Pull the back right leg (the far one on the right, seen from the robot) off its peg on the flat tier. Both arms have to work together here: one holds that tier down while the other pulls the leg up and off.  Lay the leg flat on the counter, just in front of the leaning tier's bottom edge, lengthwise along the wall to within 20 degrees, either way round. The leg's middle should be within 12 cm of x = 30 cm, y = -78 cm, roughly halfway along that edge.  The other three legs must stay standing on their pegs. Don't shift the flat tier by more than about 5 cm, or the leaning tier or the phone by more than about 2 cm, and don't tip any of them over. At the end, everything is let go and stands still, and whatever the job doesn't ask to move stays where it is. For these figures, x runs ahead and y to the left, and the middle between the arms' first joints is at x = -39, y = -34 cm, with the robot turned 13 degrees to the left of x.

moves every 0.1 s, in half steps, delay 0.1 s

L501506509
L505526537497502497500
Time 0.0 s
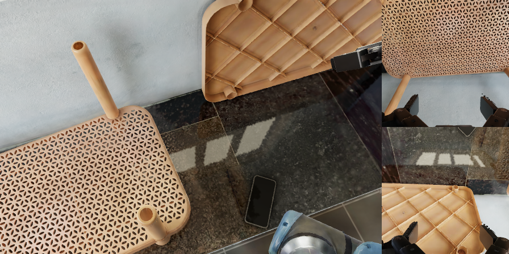C565 R577620344483586548406501467088 L401623280487588545405502468087

L511556574494504494500
L516592610490506491500
L519624629488508490500
L522656639485508487500
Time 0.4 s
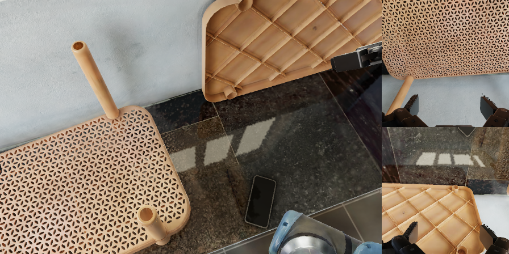C565 R577620344483586548406501467088 L403634294491590542404504471087

L523686635484510485500
L525708623484508483500
L524722604484508483500
L523722580484508483500
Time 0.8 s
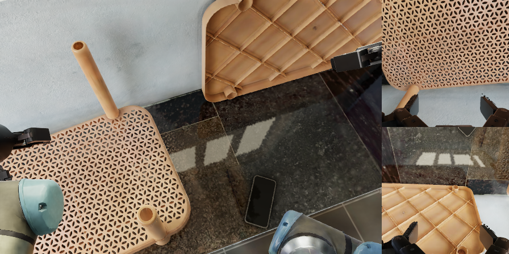C565 R577620344483586548406501467088 L408668318502594533404511476087

L521716555486508485500
L520696531488506486500
L519668514489504488500
L514626502493504489500
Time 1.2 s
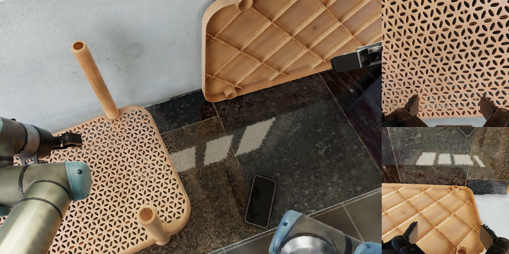C565 R577620344483586548406501467088 L412706327513596525404518478087

L509580499495504494500
L503536499
L502508501
hold
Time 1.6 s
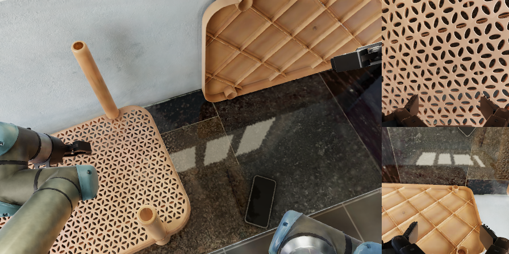C565 R577620344483586548406501467088 L413720327517596522404521480087

hold
hold
L500502500500500500460
L500504500500500500460
L500504500500500500460
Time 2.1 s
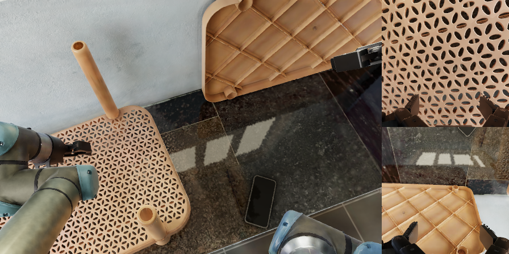C565 R577620344483586548406501467088 L413720328517596522404521480069

L500504500500500500460
L500506500500500500460
L500506500500500500460
L501506498500500500471
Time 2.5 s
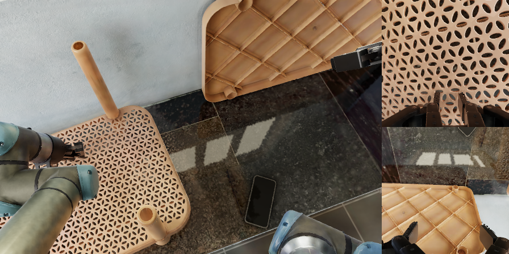C565 R577620344483586548406501467088 L413720328517596522404521480020

L501506498500500500488
L501506498500500500495
L501506498
L501506498
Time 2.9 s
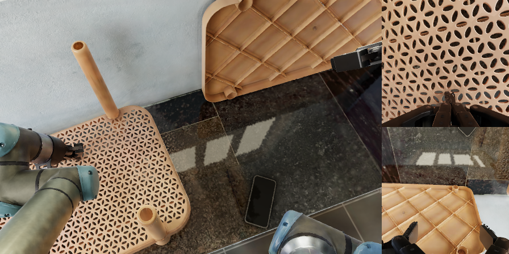C565 R577620344483586548406501467088 L413721328517596522404521480000

L501508498
L500508500
L501508498
L501506498
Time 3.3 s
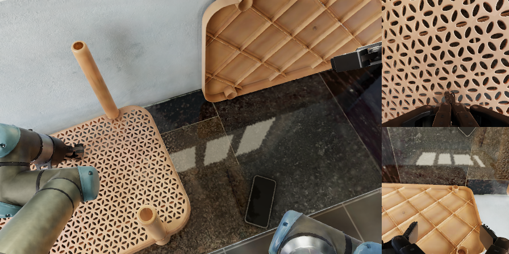C565 R577620344483586548406501467088 L413721328517596522404521480000

L501506498
L500506500
L500508500
L500506500
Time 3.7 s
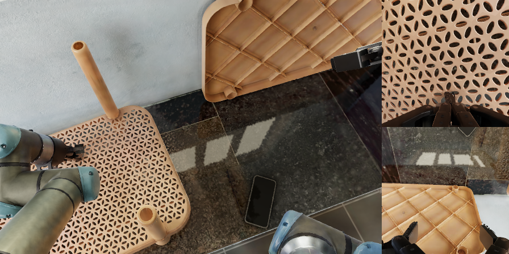C565 R577620344483586548406501467088 L413722328517596522404521480000

L500500500
L500500500
hold
hold
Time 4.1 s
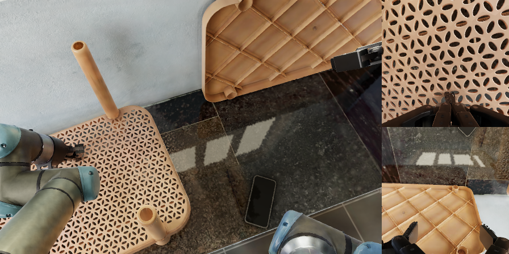C565 R577620344483586548406501467088 L413722328517596522404521480000

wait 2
L500502500
L500502500
L500504500
hold
L500504500
L500500500
L500500500
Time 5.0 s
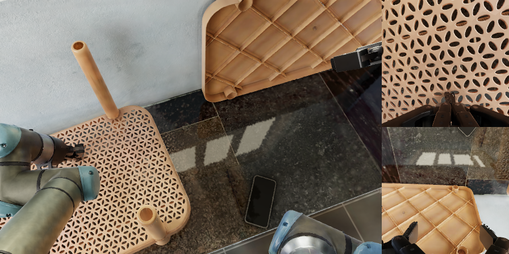C565 R577620344483586548406501467088 L413722328517596522404521480000

L501498496
L501498496
hold
L499500497
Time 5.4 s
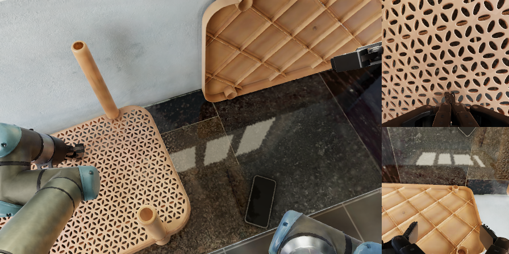C565 R577620344483586548406501467088 L413722328517596522404521480000

hold
L500500500
hold
hold
hold
hold
L500502500
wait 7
R498500506
R490500518502496501500
R478498537506492500500
R463498558510488501500
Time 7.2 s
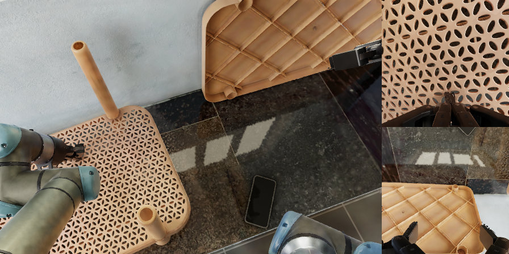C565 R575620347482585549406501465088 L413722328517596522404521480000

R446500573512486502500
R425506586514482502500
R400510593516478503500
R377514594517476505500
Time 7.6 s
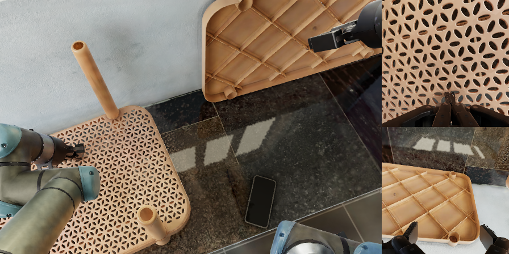C565 R565620360477581554410503457088 L413722328517596522404521480000

R353520589519474508500
R330524577520472510500
R308532560519470512500
R291536540516470515500
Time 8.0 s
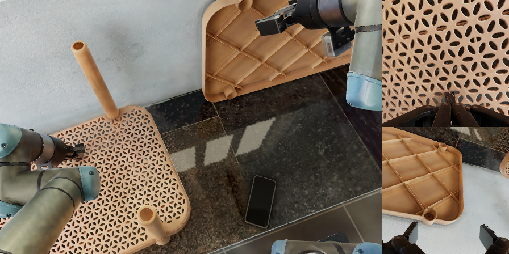C565 R533624377462571559420505441088 L413722328517596522404521480000

R280542516516468517500
R277544490516468517500
R278546465514468517500
R291548446511472518500
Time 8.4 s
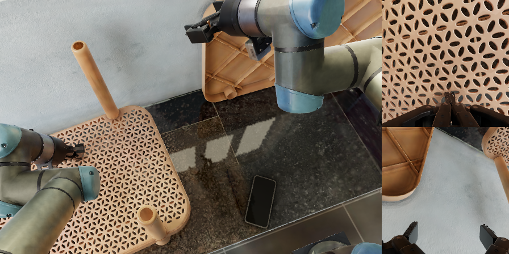C565 R498631378445562556431504428088 L413722328517596522404521480000

R307548432509474518500
R329544422507476517500
R355542420504478514500
R386534427502482513500
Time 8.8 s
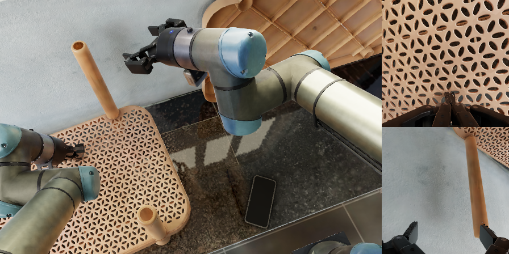C565 R464639366430552549443502418088 L413722328517596522404521480000

R418526441503486509500
R451518462502490507500
R479510481
R495504496
